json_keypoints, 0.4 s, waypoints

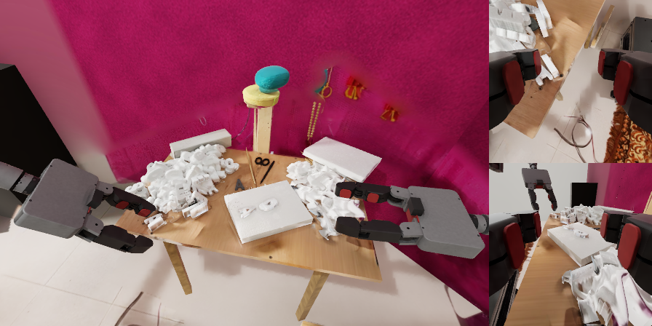R 546 -279 149, 28 95 -12, 96 -29 0, 106. L 540 287 64, 14 -63 -77, -98 -17 -3, 106. Base. Camera 133 -2 668, 76 -1 -65, -1 -100 0
{"right": {"points": [512.2, -392.8, 164.3, 485.9, -260.7, 149.3, 606.7, -296.8, 149.5]}, "left": {"points": [523.7, 362.9, 155.4, 477.9, 276.4, 61.7, 601.9, 298.4, 65.5]}, "base": [0.0, 0.0, 0.000]}

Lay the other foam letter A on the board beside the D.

{"right": {"points": [512.2, -392.5, 164.5, 486.2, -260.5, 149.4, 606.6, -296.6, 149.6]}, "left": {"points": [526.4, 364.3, 129.1, 481.5, 277.3, 35.3, 605.5, 298.7, 40.8]}}
